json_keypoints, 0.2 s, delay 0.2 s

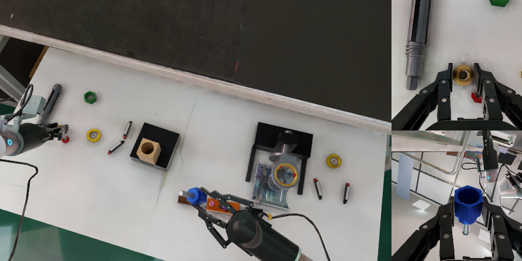R 338 16 204, 39 92 2, -87 38 -31, 35. L 493 490 18, 50 1 -87, 2 -100 0, 29. Camera 232 5 931, 34 7 -94, 20 -98 0
{"right": {"points": [291.1, -94.6, 201.0, 361.8, 5.6, 212.1, 313.9, 26.2, 195.0]}, "left": {"points": [433.1, 489.0, 122.0, 493.6, 465.8, 18.1, 492.5, 515.0, 18.0]}}

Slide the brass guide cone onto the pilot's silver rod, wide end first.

{"right": {"points": [291.1, -94.6, 200.8, 346.5, 12.1, 206.6, 329.1, 19.7, 200.4]}, "left": {"points": [436.2, 474.0, 163.2, 492.8, 458.0, 58.1, 492.9, 477.9, 57.0]}}
